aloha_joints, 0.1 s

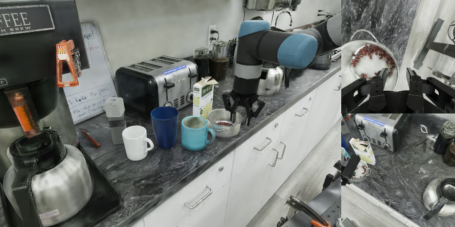R joints -181 -87 123 -126 -90 64, 440 130 64, 0 0 -100, -91 -42 0, 36. Camera 37 636 438, 75 -44 -49, -52 -85 -3
[-3.151, -1.519, 2.147, -2.193, -1.569, 1.124, 0.43]

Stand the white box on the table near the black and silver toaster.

[-3.127, -1.574, 1.954, -1.951, -1.573, 1.181, 0.85]
